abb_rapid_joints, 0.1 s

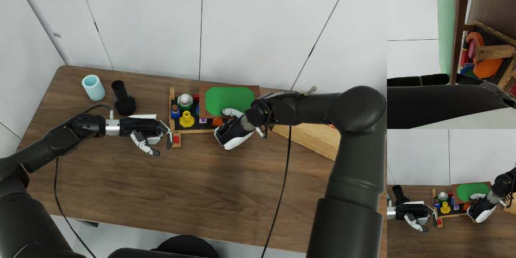R joints -97 -30 125 8 -138 2 -29, 507 -44 105, 87 44 -25, -22 -10 -97, 6, tips -52 141 166, -49 163 162, -39 119 98, -57 126 97, -77 128 95. L joints -40 55 -56 4 -43 -8 -36, 341 119 139, -74 -68 0, 68 -74 -2, 22, tips 55 133 170, 51 176 162, 41 124 102, 57 127 101, 77 129 98. Camera 37 -9 846, 48 6 -88, 13 -99 0
T_ROB_R: MoveAbsJ [-97.1,-29.5,125.5,7.8,-138.3,1.9,-29.0], vmax, fine, tool0;
T_ROB_R: g_MoveTo 5.8;
T_ROB_R: Set_thumb [-51.8,141.0,166.1];
T_ROB_R: Set_index [-49.1,162.9,161.8];
T_ROB_R: Set_middle [-39.4,119.3,98.1];
T_ROB_R: Set_ring [-56.6,125.6,97.3];
T_ROB_R: Set_little [-76.6,127.9,94.6];
T_ROB_L: MoveAbsJ [-40.1,55.0,-56.2,4.1,-43.1,-8.2,-35.9], vmax, fine, tool0;
T_ROB_L: g_MoveTo 22.0;
T_ROB_L: Set_thumb [55.2,133.1,169.6];
T_ROB_L: Set_index [51.4,175.9,162.5];
T_ROB_L: Set_middle [41.3,124.1,101.8];
T_ROB_L: Set_ring [56.7,126.6,100.5];
T_ROB_L: Set_little [77.2,128.8,98.1];

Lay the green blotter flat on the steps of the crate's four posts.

T_ROB_R: MoveAbsJ [-97.4,-21.2,122.8,14.6,-135.1,1.1,-31.7], vmax, fine, tool0;
T_ROB_R: g_MoveTo 0.0;
T_ROB_R: Set_thumb [-51.8,140.9,166.2];
T_ROB_L: g_MoveTo 29.2;
T_ROB_L: Set_thumb [54.9,133.9,169.4];
T_ROB_L: Set_index [51.3,175.7,162.5];
